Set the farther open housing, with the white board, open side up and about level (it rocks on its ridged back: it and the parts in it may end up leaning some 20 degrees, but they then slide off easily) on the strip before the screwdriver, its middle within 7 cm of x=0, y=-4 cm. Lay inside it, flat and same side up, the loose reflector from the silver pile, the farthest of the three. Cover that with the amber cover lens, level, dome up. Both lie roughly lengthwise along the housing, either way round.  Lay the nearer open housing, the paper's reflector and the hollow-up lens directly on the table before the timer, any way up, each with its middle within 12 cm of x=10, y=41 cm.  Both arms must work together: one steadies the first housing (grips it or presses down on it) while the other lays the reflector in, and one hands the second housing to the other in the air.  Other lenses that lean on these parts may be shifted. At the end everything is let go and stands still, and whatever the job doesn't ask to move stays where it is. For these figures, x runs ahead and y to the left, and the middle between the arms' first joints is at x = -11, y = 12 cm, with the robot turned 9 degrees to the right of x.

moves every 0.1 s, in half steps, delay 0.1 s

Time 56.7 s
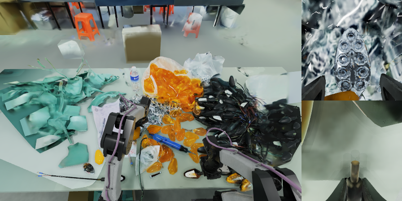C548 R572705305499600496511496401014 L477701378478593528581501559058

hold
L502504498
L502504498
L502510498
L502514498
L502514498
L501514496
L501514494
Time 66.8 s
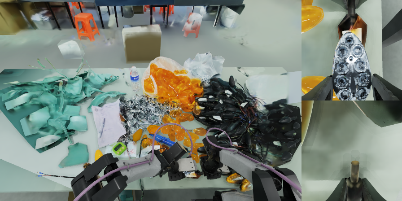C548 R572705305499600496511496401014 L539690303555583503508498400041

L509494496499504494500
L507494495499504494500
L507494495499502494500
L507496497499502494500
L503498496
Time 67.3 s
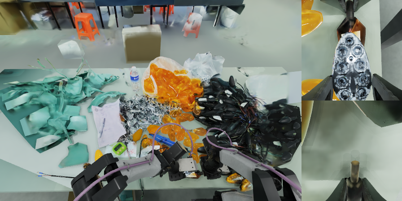C548 R572705305499600496511496401014 L540690303557582502507498400041

hold
L496502497
hold
hold
hold
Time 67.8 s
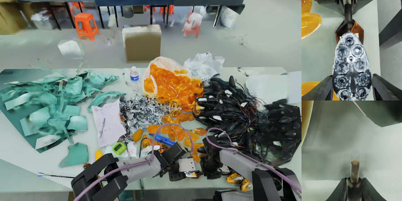C548 R572705305499600496511496401014 L540690302558581502506498400041

L516512501
L532520502
L540528503
L541526509
L542512518503496496500
L539504521503494494500
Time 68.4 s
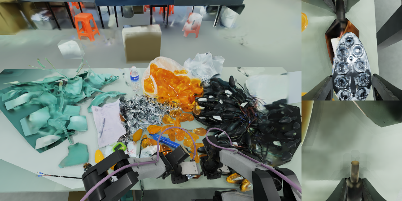C548 R572705305499600496511496401014 L544695300557582499503496400041

L533502518503494494500
L526506515503494496500
L522508514
L520510514
L520512514
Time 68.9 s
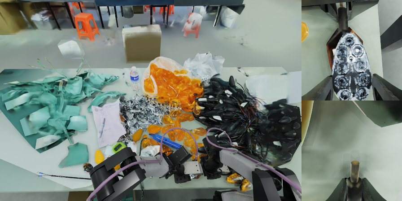C548 R572705305499600496511496401014 L548697301559581499504496400041

L516508513
L514504513
L512500514
L510500514
L510502512
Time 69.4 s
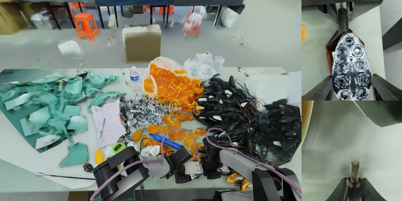C548 R572705305499600496511496401014 L549699302559581499503496400041

L508502512
L508500510
L505498507
L503498505
hold
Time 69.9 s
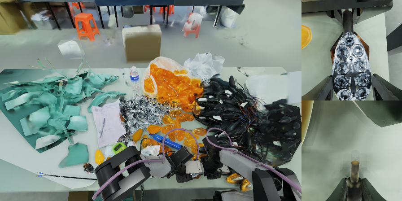C548 R572705305499600496511496401014 L550699303559581501506497400041

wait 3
L500504498
L503506496500500502500
L503510496
L502510498
L502508500
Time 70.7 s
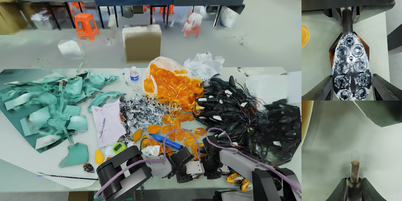C548 R572705305499600496511496401014 L550700303558581501506497400041

L502504502
L500502502500500500514
L500502500500500500509
hold
hold
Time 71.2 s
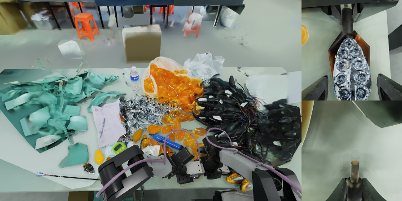C548 R572705305499600496511496401014 L550700303558581501506497400052

hold
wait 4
L494478499
L490454498
L467436494500500500514
L447420490502498498514
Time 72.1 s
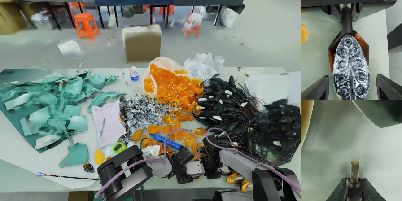C548 R572705305499600496511496401014 L550699302558582501506497400054

L441438489502484498507
L435474488500468502500
L439506487495456507500
L448514493497450506500
L462506499500446502500
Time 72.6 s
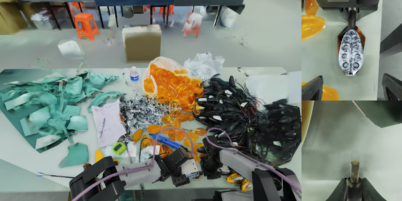C548 R572705305499600496511496401014 L542690301558580511519499402064

L466500506503442496500
L470496511505440495500
L469496515505438493500
L471496517505438493500
L469498517507436493500
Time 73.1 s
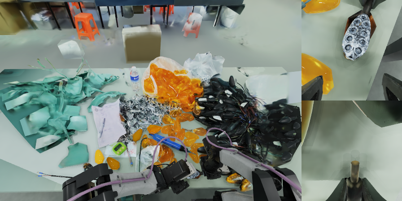C548 R572705305499600496511496401014 L537692298551581528548500412064

L467500516507436493500
L463502514507436493500
L458506517507436495500
L454510516507436497500
L457514515506452503500
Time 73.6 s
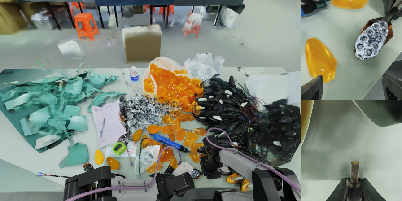C548 R572705305499600496511496401014 L535692298543577546574499433064

L459512515506456503500
L461506513506456503500
L466504510506458503500
L466502510506456503500
L461504511506454503500
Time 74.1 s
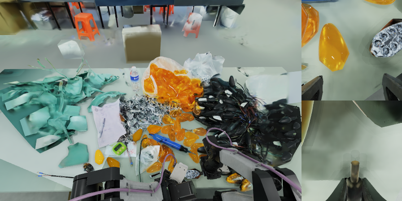C548 R572705305499600496511496401014 L532694299531577556588499453064

L461504511508458503500
L466502510507470505500
L470498511507482505500
L474494511507488505500
L478494510507492507500
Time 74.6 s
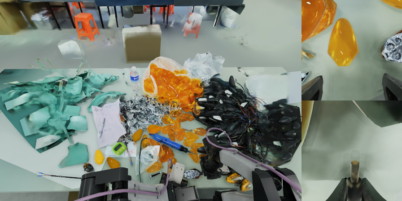C548 R572705305499600496511496401014 L529695299522576561595497469064

L478496508507494507500
L484496507505498507500
L491496504
L496496501
hold
